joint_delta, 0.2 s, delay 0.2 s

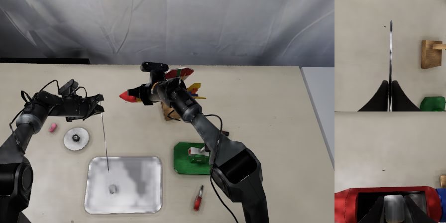R joints 33 126 -113 5 46 24, 478 28 182, 49 35 -80, 20 -94 -28, 19. L joints 3 110 -74 -50 48 16, 435 190 139, 37 -54 -76, 16 -77 62, 1. Camera -4 -3 926, 48 -5 -88, -2 -100 4

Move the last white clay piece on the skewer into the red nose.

R503505498498500505513 L500500500500500500499
